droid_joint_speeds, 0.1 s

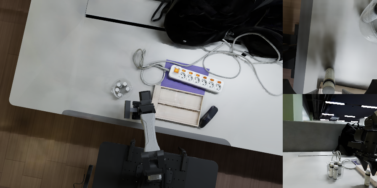R joints 17 111 79 -57 -15 -80, 334 102 74, -6 24 -97, 99 13 -3, 45. Camera 326 114 1508, 7 2 -100, 18 -98 -1

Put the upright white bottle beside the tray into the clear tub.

[-0.05, 0.01, 0.02, -0.03, -0.12, -0.04, 0.40]
